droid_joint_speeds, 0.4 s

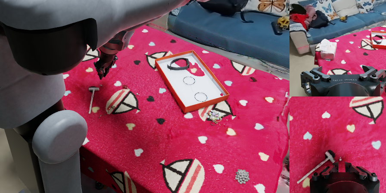R joints 19 85 -99 95 80 -32 0, 317 121 62, -2 34 -94, 100 5 0, 17. L joints 129 -72 -75 -136 -27 31 30, 302 355 241, 79 -18 -58, -25 -97 -4, 102. Camera -142 -528 780, 50 46 -73, 67 -74 0

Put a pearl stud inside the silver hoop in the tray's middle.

[-0.12, 0.07, -0.06, -0.14, -0.05, 0.06, 0.00, 0.84, 0.00, 0.00, 0.00, 0.00, 0.00, 0.00, 0.00, 0.00]
